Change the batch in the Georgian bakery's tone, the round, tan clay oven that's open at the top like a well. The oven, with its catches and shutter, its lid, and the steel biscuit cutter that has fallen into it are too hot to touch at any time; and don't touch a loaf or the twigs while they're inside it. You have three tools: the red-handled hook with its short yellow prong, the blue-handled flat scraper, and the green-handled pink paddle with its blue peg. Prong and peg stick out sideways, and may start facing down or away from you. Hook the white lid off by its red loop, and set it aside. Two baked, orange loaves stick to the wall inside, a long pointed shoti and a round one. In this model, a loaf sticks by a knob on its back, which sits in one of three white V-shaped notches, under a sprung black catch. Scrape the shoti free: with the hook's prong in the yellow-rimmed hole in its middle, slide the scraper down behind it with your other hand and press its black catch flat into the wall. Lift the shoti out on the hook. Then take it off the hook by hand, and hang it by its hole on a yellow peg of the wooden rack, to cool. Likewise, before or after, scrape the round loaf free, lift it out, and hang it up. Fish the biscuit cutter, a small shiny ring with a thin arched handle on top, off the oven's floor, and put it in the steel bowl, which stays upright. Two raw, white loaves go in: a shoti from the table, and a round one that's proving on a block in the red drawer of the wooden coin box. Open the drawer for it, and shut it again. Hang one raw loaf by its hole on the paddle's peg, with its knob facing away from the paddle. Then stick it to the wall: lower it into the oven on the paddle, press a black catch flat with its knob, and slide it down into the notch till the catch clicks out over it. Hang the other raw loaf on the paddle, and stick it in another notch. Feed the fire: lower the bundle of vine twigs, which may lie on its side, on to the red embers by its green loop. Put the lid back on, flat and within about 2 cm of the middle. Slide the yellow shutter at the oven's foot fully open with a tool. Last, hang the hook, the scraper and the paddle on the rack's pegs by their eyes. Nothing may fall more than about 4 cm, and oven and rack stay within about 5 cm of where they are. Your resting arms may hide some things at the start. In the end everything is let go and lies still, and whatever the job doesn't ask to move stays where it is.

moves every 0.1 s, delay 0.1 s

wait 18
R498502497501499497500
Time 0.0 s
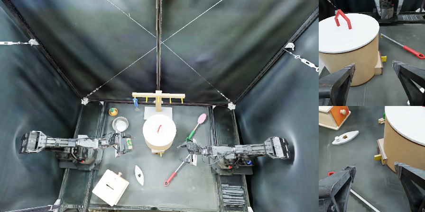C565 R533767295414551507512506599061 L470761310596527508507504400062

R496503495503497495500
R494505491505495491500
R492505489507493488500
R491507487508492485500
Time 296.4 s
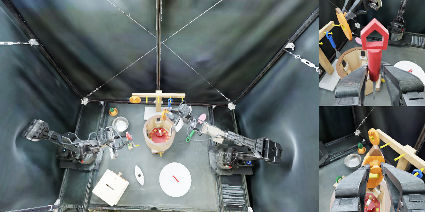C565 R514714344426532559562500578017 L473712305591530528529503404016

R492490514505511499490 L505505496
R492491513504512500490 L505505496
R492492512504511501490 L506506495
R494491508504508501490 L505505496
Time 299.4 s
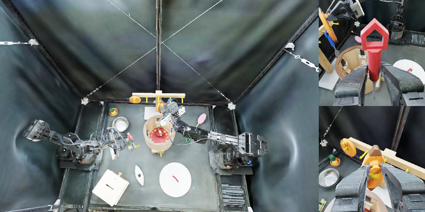C565 R509716354453531583586495550016 L474713304591532528528502404016

R495495507505511502490 L502498497
R494498506505516502490 L500497500
R494499506505519502490 L499497502501499499490
R495501504505521502490 L498497503
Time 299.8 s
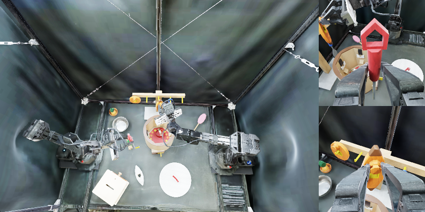C565 R507719356470529591594494533016 L474713303591532527527502404016

R496503504505522502490 L499497502
R497504503505522502490
R497506502504521503490
R500504506504519503490
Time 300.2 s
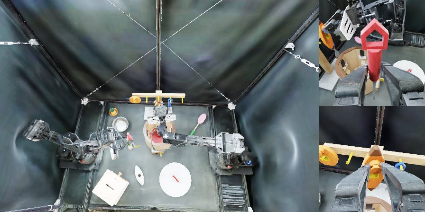C565 R505724358495527596600493507016 L473712304591531528529502404016

R501503509504517503490
R502505511504510502490
R504507512504505501490
R505506513503502500490
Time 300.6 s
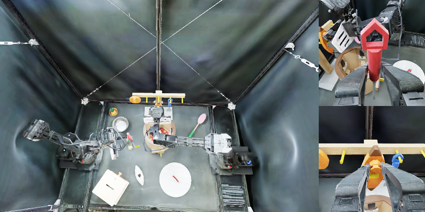C565 R505730359509526596599493492016 L473712304591531528528502404016

R505503511503501499490
R503501510503500500490
R503500510503500500490
R503500511503500500490
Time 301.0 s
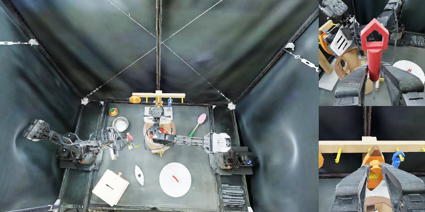C565 R505734361511526596599492491016 L473712304591531528528502404016

R503499511503500501490
R503497510503500501490
R503495507504500501490
R503493505504500501490
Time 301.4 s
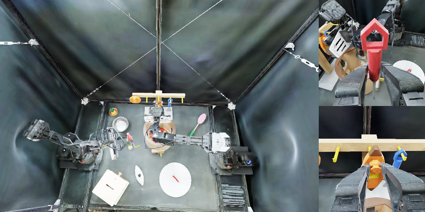C565 R506736363511527596599491491016 L473712304591531528528502404016

R501489503504499502490
R499487502503499502490
R498486501503499503490
R498487501503499502490
